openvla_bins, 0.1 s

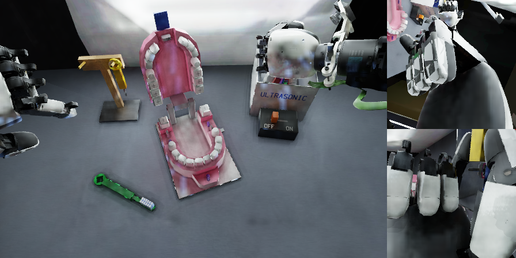R 216 -183 555, 16 -5 99, 98 12 -15, 13, tips 39 91 67, 40 53 73, 25 72 4, 39 72 -9, 54 69 -26. L -219 -8 364, 44 53 72, 84 -53 -12, 54, tips 28 -109 72, 31 -32 74, 17 -69 6, 32 -69 -7, 46 -70 -20. Camera 485, -5 -59 -81

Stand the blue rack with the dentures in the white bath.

128 127 127 128 128 129 75 128 130 129 128 126 129 128 128 128 128 128 128 128 128 128 128 128 128 128 128 128 155 128 128 128 128 128 128 128 128 128 128 128 128 128 128 128
